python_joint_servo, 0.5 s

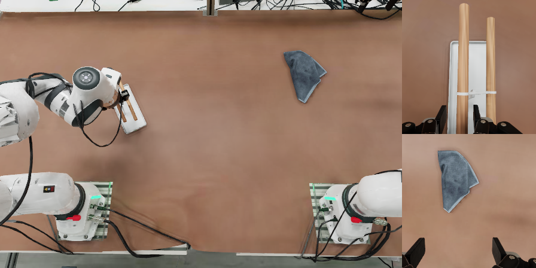R joints -2 8 4 -87 0 88 -4, 568 -511 419, -11 0 -99, 11 -99 -1, 89. L joints 6 -14 -29 -163 13 160 -64, 383 394 123, 25 13 -96, 46 -89 0, 39. Camera -54 27 1029, 32 2 -95, 1 -100 -1
right.servo_j([-0.032, 0.132, 0.063, -1.522, 0.001, 1.535, -0.078])
right.gripper.move(0.089)
left.servo_j([0.110, -0.248, -0.514, -2.853, 0.228, 2.785, -1.115])
left.gripper.move(0.039)

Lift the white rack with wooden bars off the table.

left.servo_j([0.120, -0.242, -0.524, -2.835, 0.242, 2.771, -1.125])
left.gripper.move(0.033)
